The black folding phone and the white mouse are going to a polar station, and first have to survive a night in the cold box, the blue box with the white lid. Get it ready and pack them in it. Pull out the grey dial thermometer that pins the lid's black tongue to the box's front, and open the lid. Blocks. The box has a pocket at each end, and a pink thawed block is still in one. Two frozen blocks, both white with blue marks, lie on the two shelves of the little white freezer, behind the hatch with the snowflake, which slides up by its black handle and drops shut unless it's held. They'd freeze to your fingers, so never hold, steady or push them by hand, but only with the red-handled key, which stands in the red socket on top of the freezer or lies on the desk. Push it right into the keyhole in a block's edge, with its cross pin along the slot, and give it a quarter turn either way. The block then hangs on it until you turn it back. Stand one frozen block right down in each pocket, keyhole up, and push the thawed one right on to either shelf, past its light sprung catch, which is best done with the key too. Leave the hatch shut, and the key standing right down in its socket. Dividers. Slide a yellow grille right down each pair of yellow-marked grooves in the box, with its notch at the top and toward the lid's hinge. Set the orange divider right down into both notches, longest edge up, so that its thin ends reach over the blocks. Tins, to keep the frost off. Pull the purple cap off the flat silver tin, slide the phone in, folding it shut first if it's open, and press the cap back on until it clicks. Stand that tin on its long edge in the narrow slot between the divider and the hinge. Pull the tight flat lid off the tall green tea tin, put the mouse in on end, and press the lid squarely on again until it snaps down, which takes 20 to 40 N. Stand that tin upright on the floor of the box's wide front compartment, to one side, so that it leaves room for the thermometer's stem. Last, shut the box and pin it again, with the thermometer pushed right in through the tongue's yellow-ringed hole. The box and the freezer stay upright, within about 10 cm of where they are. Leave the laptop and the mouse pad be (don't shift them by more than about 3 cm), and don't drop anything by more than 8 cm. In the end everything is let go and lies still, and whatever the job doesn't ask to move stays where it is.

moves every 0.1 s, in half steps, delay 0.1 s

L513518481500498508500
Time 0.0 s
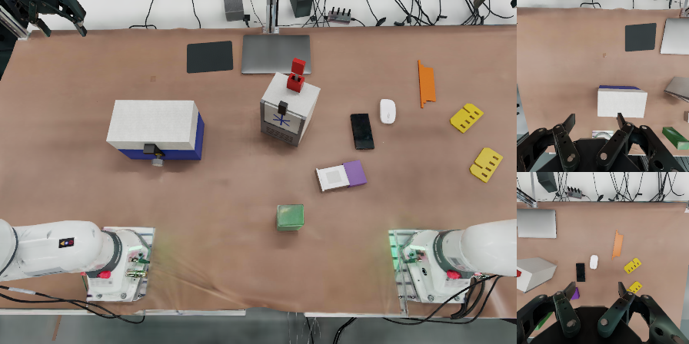C572 R642625393499600500600501501085e639567273 L373631383497599490600503504084e376566271

L526538463499496517500
L537552444499496525500
L544556432502496533500
L543554424506496534500
L539552423509498535500
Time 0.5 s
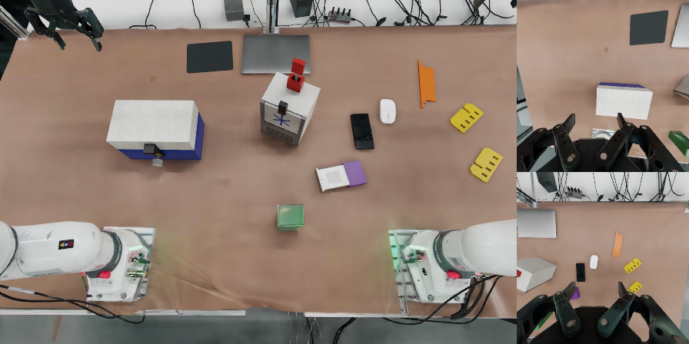C572 R642625393499600500600501501085e639567273 L379639377487598487599513505084e378565268

L535550422509498537500
L531550423509500537500
L532550427512500538500
L533550429514502538500
L533548431516504537500
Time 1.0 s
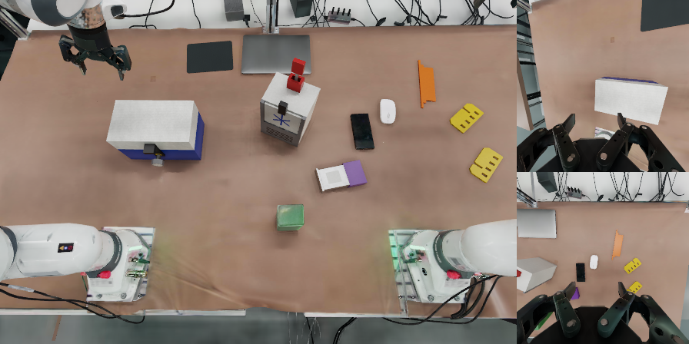C572 R642625393499600500600501501085e639567273 L389651365467594488594534506084e382564259

L533546431515504535500
L532544434517506535500
L530544436518506532500
L531544438520508531500
L529546439523510528500
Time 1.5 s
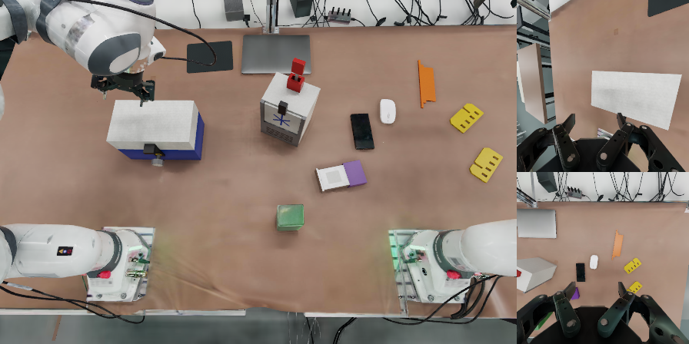C572 R642625393499600500600501501085e639567273 L398662352448585495585552506084e385564253

L529546439525512528500
L529544439527514525500
L525544440528516523500
L524544442529516520500
L522546443531518518500
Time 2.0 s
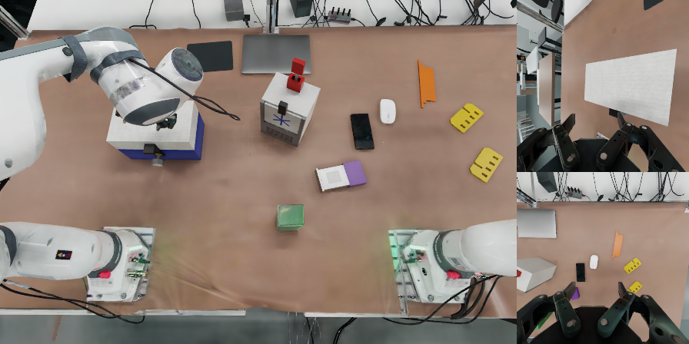C572 R642625393499600500600501501085e639567273 L407673340436576508577564507084e387564249

L521548445532520515500
L519550446532522515500
L518552449531522513500
L514556452531524511500
L513560454528526508500
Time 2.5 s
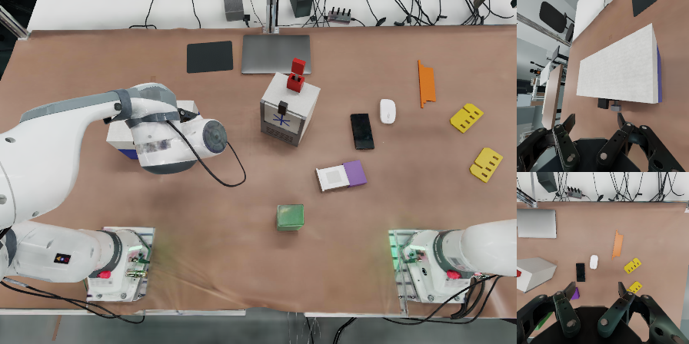C572 R642625393499600500600501501085e639567273 L413685328431567527572569509084e389565245

L513568454525528507500
L510576457520530504500
L508584458518530503500
L505584461513528500500
L504566472508520500500
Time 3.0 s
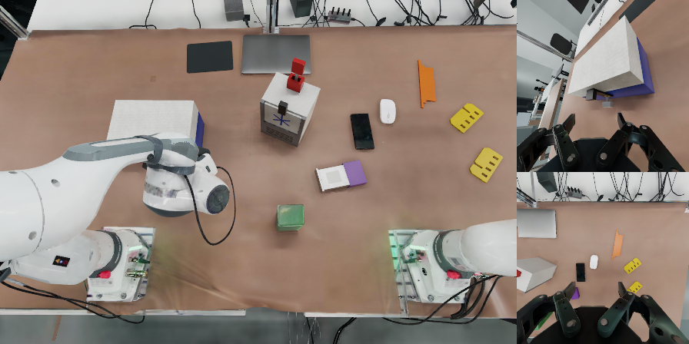C572 R642625393499600500600501501085e639567273 L415697319435559548570571507084e391565245

L493554492504512499500
L486542510504508499500
L481536520
L477534522
L479532519
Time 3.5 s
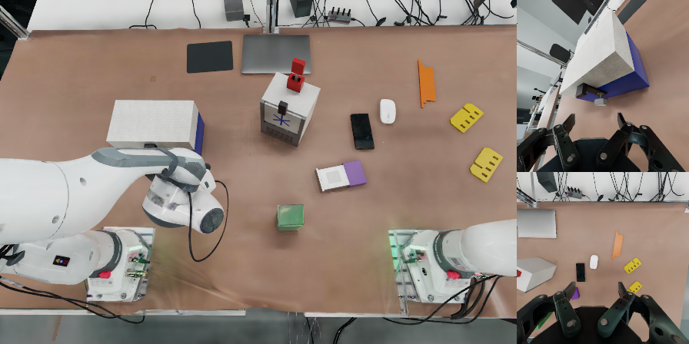C572 R642625393499600500600501501085e639567273 L414705317439557555570571504084e394566254

L482528516
L483526514
L485524513
L486522515
L485522513
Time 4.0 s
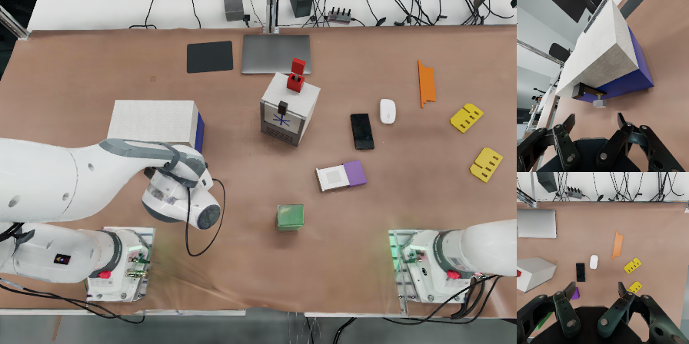C572 R642625393499600500600501501085e639567273 L411709320439557555570572504084e395566260

L488518510
L492514507
L494510506
L496508508
L495506506
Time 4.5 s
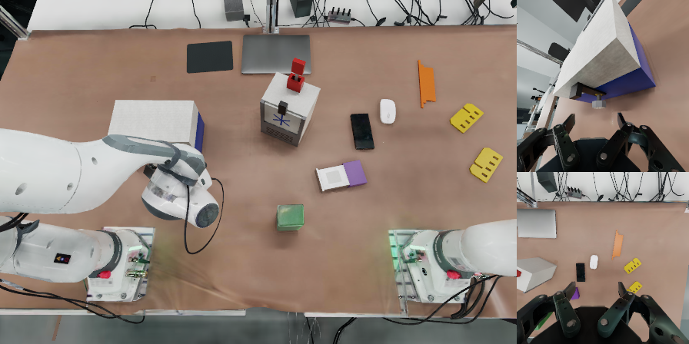C572 R642625393499600500600501501085e639567273 L410711321439557555570571504084e395567263

L496506501
L496504501
hold
hold
hold
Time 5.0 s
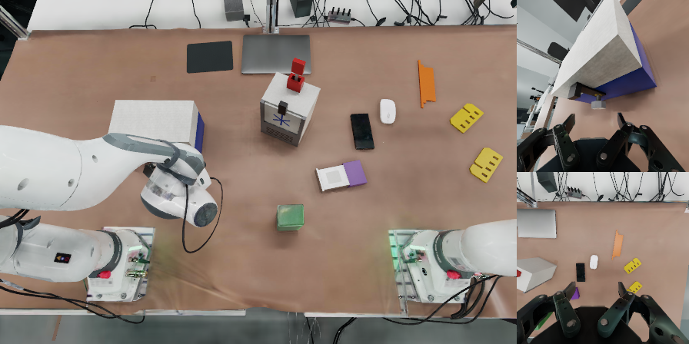C572 R642625393499600500600501501085e639567273 L409711321440558555571571504084e395567264

hold
L489512512500502500473
L477524522501502502473
L476526518499500503475
L473530515497496503492
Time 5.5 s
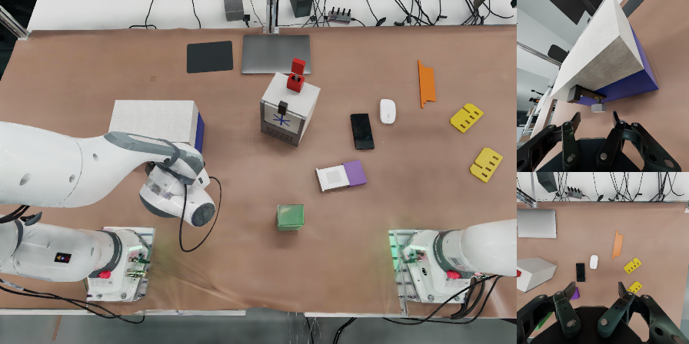C572 R642625393499600500600501501085e639567273 L408712324441557557571571503061e395567266

L478528515
L483520518
L485514519
L489510518
L493506519
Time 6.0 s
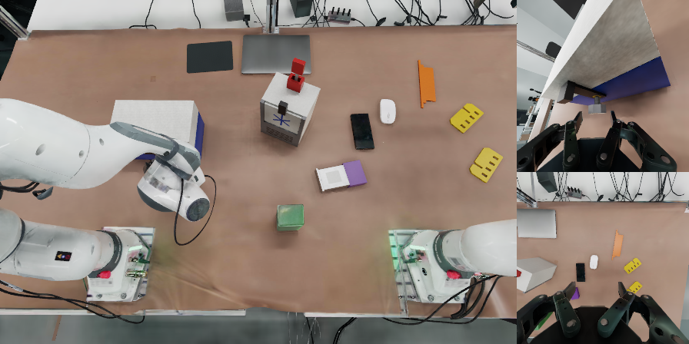C572 R642625393499600500600501501085e639567273 L403718326440558555571571502058e394569274

L495504518
L496504520
L494506521
L495504518
L498500515
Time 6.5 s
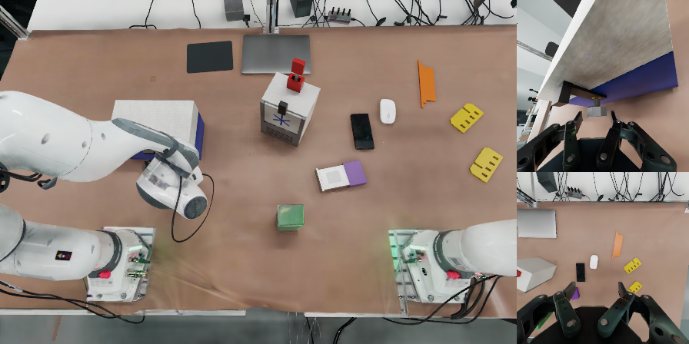C572 R642625393499600500600501501085e639567273 L401720328440558555571571502058e394570278

L502498512
L504494511
L505494511
L504492511
L505494509
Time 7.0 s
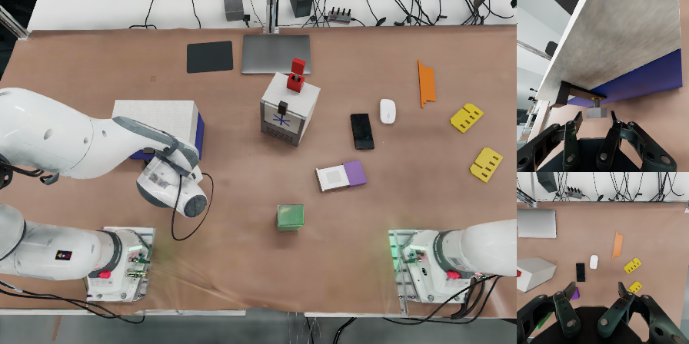C572 R642625393499600500600501501085e639567273 L400720328440558555570571503058e394571279

L504498505
hold
hold
L501500497500502500460
L502498499500502500460
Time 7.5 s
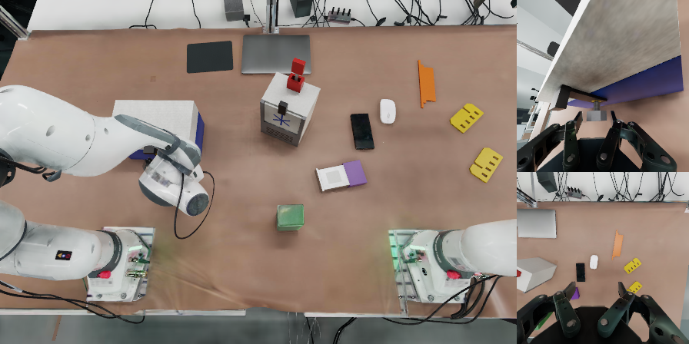C572 R642625393499600500600501501085e639567273 L401720329439557555570572504057e394571281

L502498499500502500460
L502498499500500500460
L502498499500500500460
L502498499500500500460
hold
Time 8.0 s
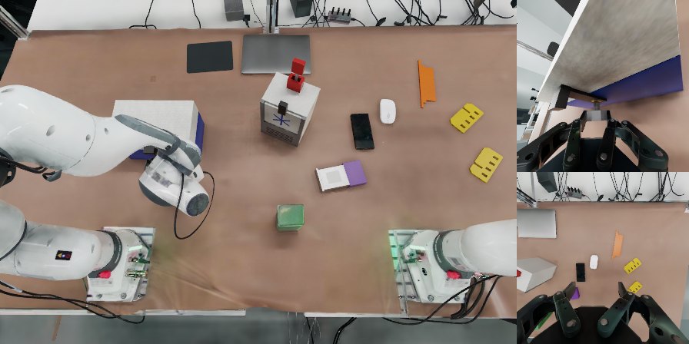C572 R642625393499600500600501501085e639567273 L401720329439557555570572504040e394571281

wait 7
L500498479
L500498458
L499500429
L498502404
L498502404
L497502403
L495502401
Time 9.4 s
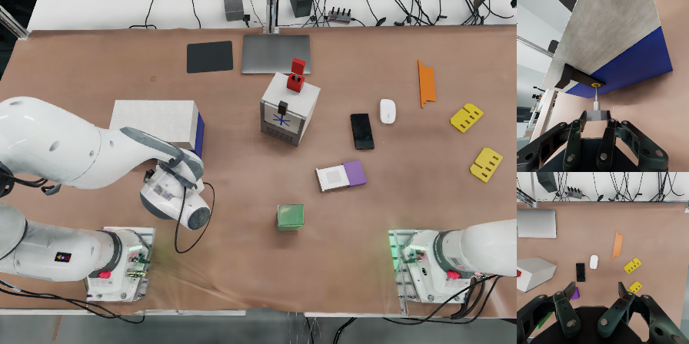C572 R642625393499600500600501501085e639567273 L401721318438557554569572504040e396571278

L494502414
L483482424497492499490
L473464433494480500490
L458444461492466502490
L449426491495460504490
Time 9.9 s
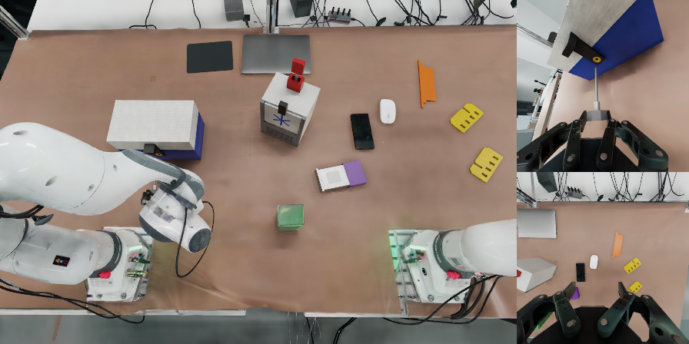C572 R642625393499600500600501501085e639567273 L400721299434559546568573505040e398569270

L441420512497456503490
L436422518496454501490
L431426519496450499490
L423428515496448501490
L419430517496446501490
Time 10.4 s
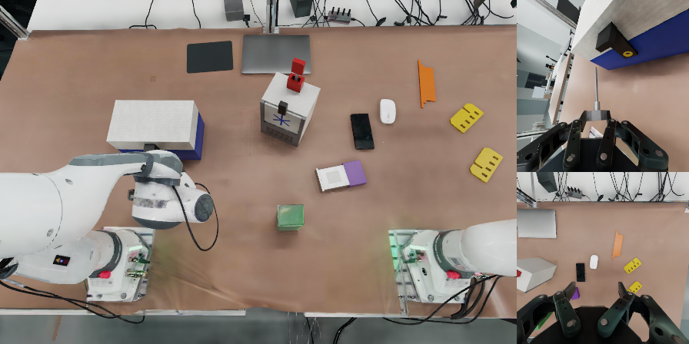C572 R642625393499600500600501501085e639567273 L392707298422558522562575521040e392565247

L419432517496444501490
L417432522496442499490
L414432527497442499490
L413440531501446496490
L413448531503452495490
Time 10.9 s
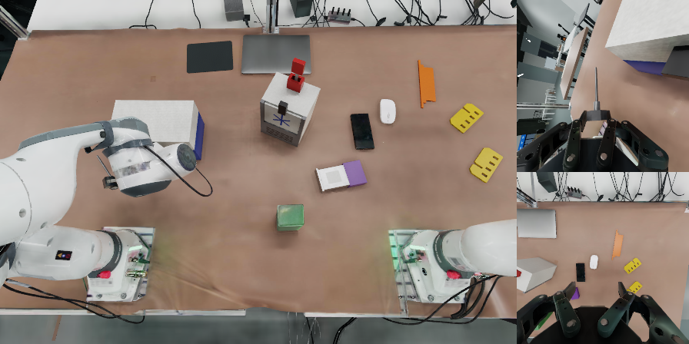C572 R642625393499600500600501501085e639567273 L377696303418557494550577540040e389565241

L418454532505458496490
L413460537510466497490
L408464541512470498490
L402468543511472496490
L425476534510480497490
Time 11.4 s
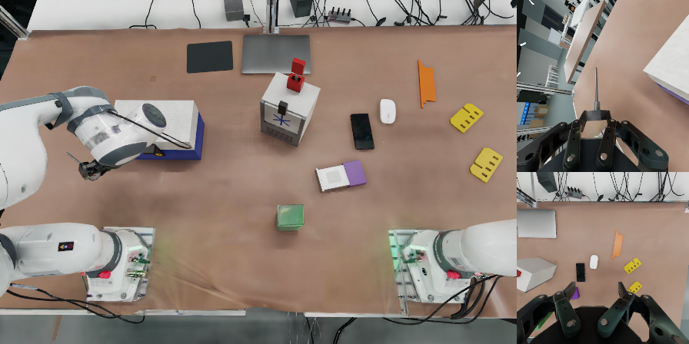C572 R642625393499600500600501501085e639567273 L363690308423560476540574555040e388565242

L423486536513484494490
L420494539517486493490
L409498545521486493490
L425498534519488494490
L425510536522492491490
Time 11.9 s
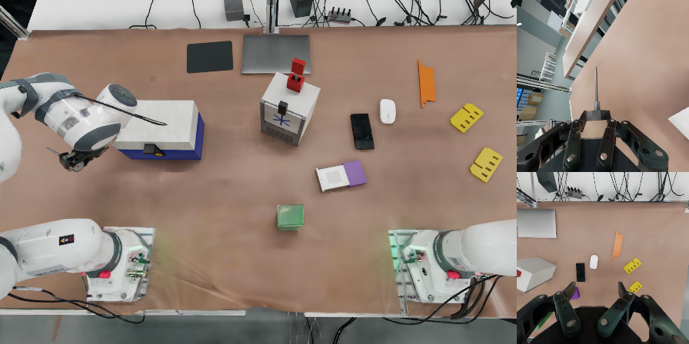C572 R642625393499600500600501501085e639567273 L350689315429564472536567565040e387565244

L426520540526494490490
L419530544531494486490
L424544545533494484490
L433556546536496481490
L448558541530498482490
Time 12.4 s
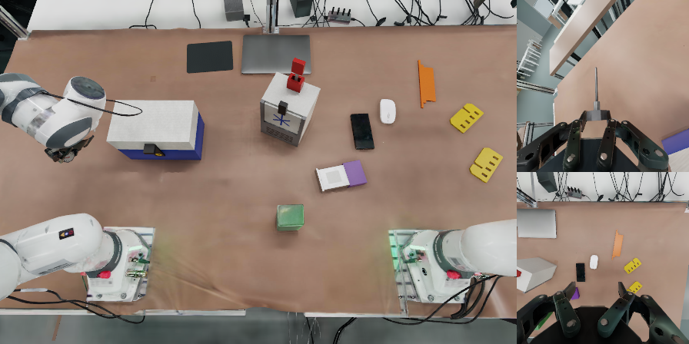C572 R642625393499600500600501501085e639567273 L337693325436575482539552576040e385564246

L466568544529498478490
L478574551528500477490
L484574551526500475490
L491578553523498474490
L496578560525498471490
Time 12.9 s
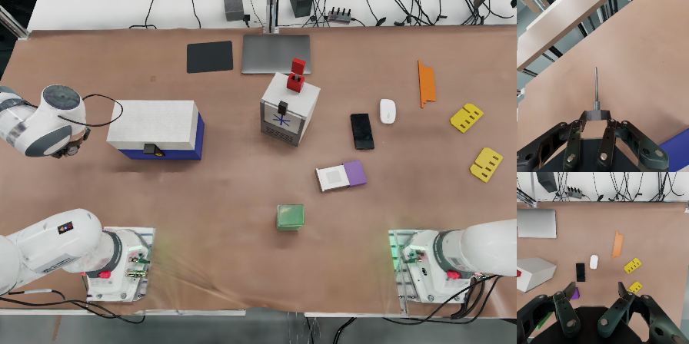C572 R642625393499600500600501501085e639567273 L333703335446584499547531583040e380564253

L497576566523500474490
L499578570523500472490
L501580571521498473490
L502578566519498473490
L498564553514498479490
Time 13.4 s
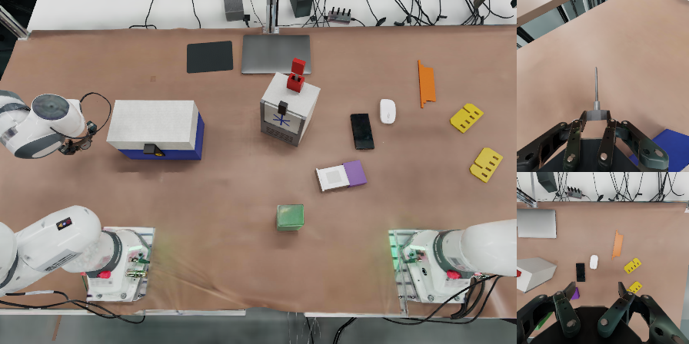C572 R642625393499600500600501501085e639567273 L335715346460591514552510585040e370566268

L496560535510498484490
L492554521505498490490
L491548513504496492490
L492544509504496492490
L492538507505498494490
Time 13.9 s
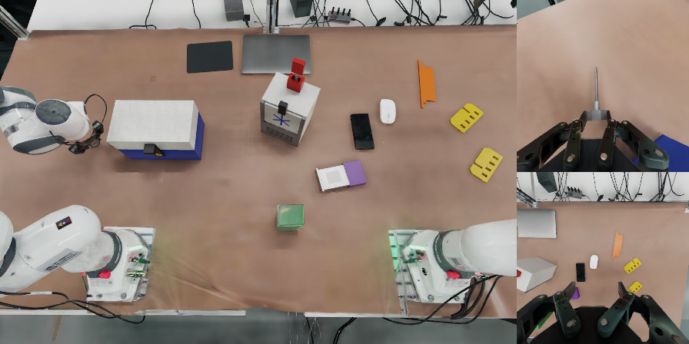C572 R642625393499600500600501501085e639567273 L335725352466592518553503585040e361570279

L491532505503498495490
L492524502503498495490
L492522502
L492522500
L492524500
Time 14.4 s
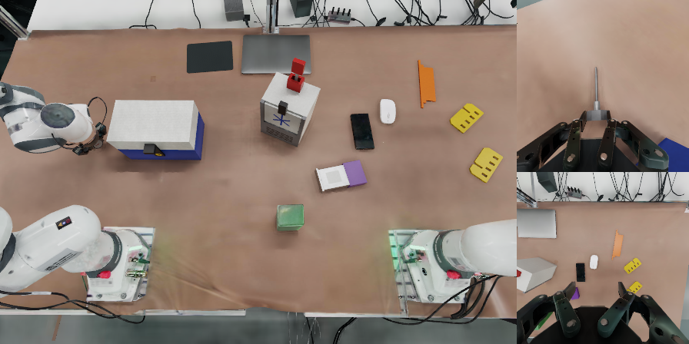C572 R642625393499600500600501501085e639567273 L336729353467592519553501585040e358572284

L491524499
L491520499
L491514497
L491510497
L489508497
